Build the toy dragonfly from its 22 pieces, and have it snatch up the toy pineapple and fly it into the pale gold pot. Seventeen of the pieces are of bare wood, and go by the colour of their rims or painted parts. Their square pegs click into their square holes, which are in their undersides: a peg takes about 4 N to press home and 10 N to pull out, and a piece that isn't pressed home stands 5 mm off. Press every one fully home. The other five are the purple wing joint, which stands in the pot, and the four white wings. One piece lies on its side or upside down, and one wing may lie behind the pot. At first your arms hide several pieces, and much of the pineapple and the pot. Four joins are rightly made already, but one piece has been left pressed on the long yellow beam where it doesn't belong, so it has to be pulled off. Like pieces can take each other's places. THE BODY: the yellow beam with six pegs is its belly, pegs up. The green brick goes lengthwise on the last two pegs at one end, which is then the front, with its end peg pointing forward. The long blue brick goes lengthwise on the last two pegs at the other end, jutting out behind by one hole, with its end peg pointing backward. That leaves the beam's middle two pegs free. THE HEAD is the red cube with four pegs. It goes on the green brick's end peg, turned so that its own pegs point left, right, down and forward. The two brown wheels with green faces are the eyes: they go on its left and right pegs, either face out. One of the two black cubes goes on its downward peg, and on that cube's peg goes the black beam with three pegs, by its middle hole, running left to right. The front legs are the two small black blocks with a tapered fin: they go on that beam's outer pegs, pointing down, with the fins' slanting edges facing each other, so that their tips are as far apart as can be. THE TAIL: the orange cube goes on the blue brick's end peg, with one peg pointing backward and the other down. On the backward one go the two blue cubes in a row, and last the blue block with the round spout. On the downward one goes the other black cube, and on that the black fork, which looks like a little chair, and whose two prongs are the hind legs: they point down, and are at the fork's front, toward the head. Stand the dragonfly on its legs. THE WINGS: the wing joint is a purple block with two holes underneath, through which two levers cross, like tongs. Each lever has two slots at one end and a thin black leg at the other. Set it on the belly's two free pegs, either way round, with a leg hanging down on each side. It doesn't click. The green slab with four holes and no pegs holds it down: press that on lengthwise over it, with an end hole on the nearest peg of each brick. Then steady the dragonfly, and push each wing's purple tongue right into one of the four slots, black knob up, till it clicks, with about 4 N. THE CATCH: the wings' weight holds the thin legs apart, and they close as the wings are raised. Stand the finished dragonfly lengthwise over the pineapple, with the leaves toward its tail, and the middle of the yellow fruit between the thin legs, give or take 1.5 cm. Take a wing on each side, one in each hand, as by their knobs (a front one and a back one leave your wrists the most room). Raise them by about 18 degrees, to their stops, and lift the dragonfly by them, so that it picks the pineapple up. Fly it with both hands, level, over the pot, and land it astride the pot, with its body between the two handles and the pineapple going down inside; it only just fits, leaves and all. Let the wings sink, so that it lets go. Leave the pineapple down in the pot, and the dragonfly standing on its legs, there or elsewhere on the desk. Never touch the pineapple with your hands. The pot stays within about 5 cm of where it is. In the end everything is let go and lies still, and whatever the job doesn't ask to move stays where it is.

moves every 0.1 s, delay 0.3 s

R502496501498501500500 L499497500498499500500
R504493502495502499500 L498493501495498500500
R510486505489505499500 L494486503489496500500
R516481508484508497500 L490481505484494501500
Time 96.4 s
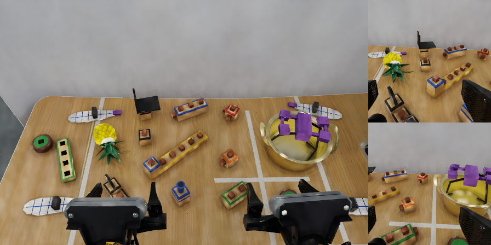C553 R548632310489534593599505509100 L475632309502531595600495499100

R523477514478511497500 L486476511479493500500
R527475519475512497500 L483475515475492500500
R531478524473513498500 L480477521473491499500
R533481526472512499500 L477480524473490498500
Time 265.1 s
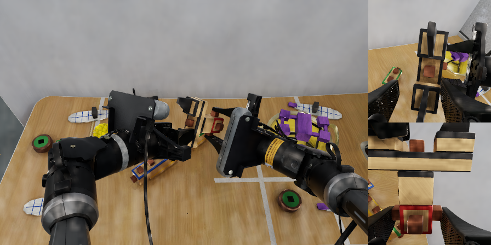C553 R519621343436532570529425560054 L502613331565546560576463446049

R578500515493541512490 L505536511476517520506
R572509512490537512490 L504548513474519526500
R557512508490529510490 L502556518475519532500
R545515506491522509490 L500558522478519535500
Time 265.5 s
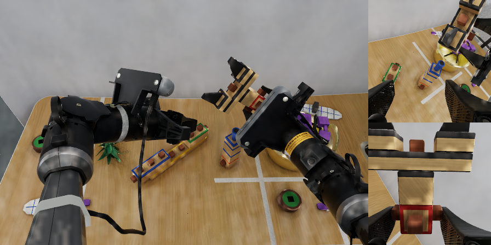C553 R543614350474527593559429538054 L503614335566561544573461443060

R526513503494513505490 L501557528484517538500
R513509501496506502490 L503556534489517540500
R505505501498502499490 L505547535496515536500
R503504501 L507539533500512531500
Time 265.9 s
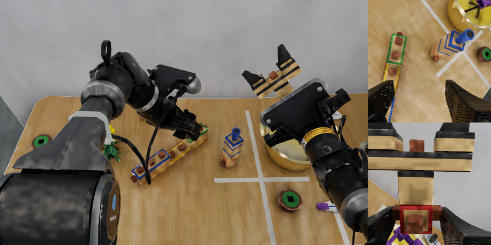C553 R561616353500534594577440521054 L504632342546588510571470437061

R502504501 L506525524502508522500
R502504501 L505514517503505515500
R502503500 L501504510502503508500
L500500505502502504500
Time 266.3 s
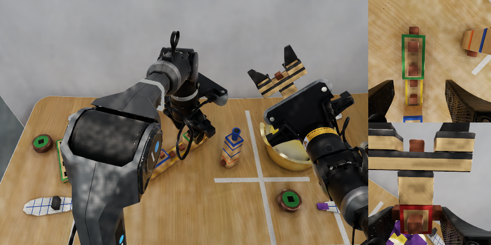C553 R563617353503535594578441520054 L507649352510600499567493426061

L499498502
L500498501
L500498501
L501498501
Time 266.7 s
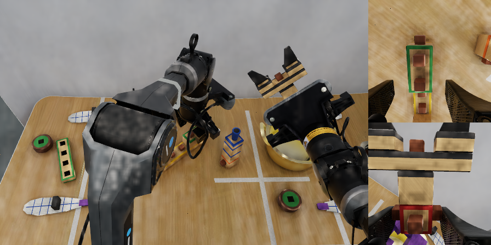C553 R563618353503536593578441520054 L508652355501600500565500424061

L501498501
L500498501
L500498501
L500498501
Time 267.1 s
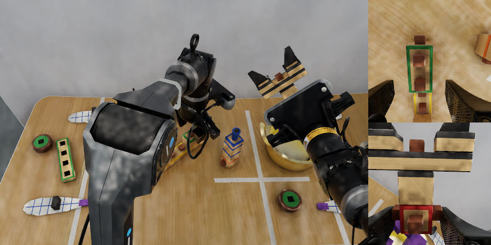C553 R563618353503536593578441520054 L508652355500600501564501423061

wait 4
L499505500500499499494
L498510501500499499494
L498518501
L498526500
L498529500
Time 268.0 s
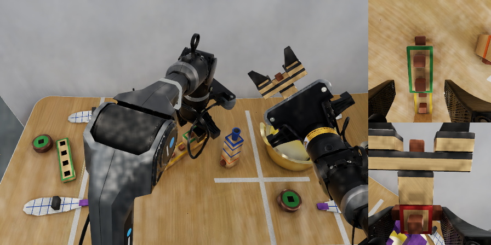C553 R563618353503536593578441520054 L508652355500600501564501423057

L498529500
L498523500
L498518500
L498512500
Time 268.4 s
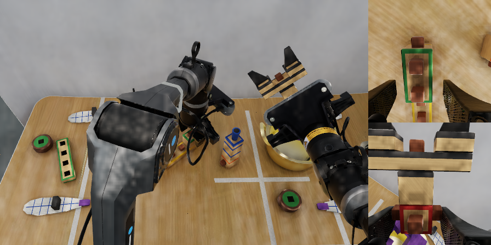C553 R563618353503536593578441520054 L508658355500600501564501423055

L498509500
L498507500
L498507500
L497507500
